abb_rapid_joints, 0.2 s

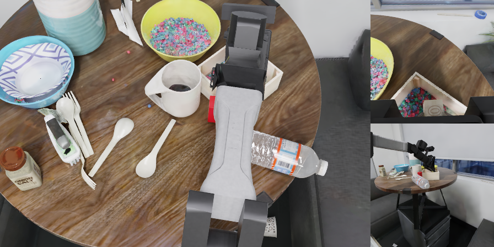R joints -14 155 143 -24 6 -4, 657 -181 61, 76 -29 -59, -28 -95 11, 28. Camera 147 -11 761, 48 -4 -87, -7 -100 0
MoveAbsJ [-13.7,154.7,143.2,-24.4,5.8,-3.8], vmax, fine, tool0;
g_MoveTo 28.5;

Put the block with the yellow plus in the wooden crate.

MoveAbsJ [-13.1,154.9,142.0,-24.0,6.6,-4.6], vmax, fine, tool0;
g_MoveTo 0.0;
